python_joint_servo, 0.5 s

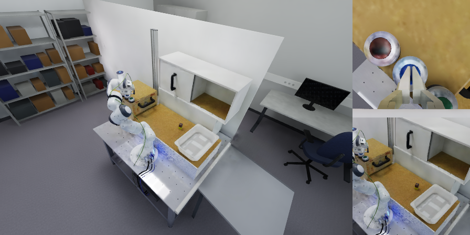R joints -12 -44 64 -109 38 104 49, 158 539 262, 23 21 -95, 70 -72 1, 4. Camera -615 -879 1257, 58 48 -66, 67 -74 6
arm.servo_j([-0.211, -0.771, 1.125, -1.901, 0.665, 1.821, 0.849])
arm.gripper.move(0.004)

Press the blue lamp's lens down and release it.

arm.servo_j([-0.186, -0.794, 1.118, -1.951, 0.698, 1.876, 0.811])
arm.gripper.move(0.003)
